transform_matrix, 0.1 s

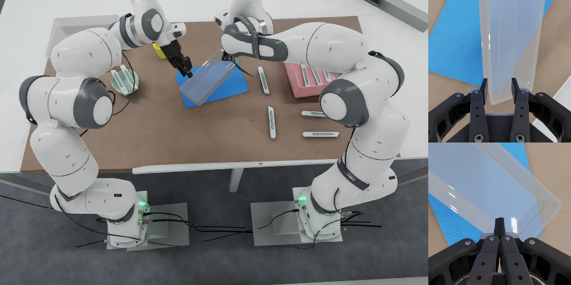R 591 -37 125, 8 21 -98, 100 -3 7, 0. L 529 128 108, -31 -37 -88, -58 -66 48, 40. Camera -156 20 1026, 37 0 -93, -4 -100 -2
right matrix: 0.016 0.997 0.080 0.591 0.978 -0.032 0.206 -0.037 0.208 0.075 -0.975 0.125; gripper: 0.000
left matrix: 0.753 -0.582 -0.307 0.529 -0.658 -0.657 -0.367 0.128 0.012 0.479 -0.878 0.108; gripper: 0.040

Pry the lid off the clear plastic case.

right matrix: 0.276 0.951 0.140 0.555 0.919 -0.304 0.253 -0.032 0.283 0.059 -0.957 0.127
left matrix: 0.747 -0.521 -0.413 0.561 -0.664 -0.589 -0.459 0.118 -0.004 0.618 -0.787 0.105
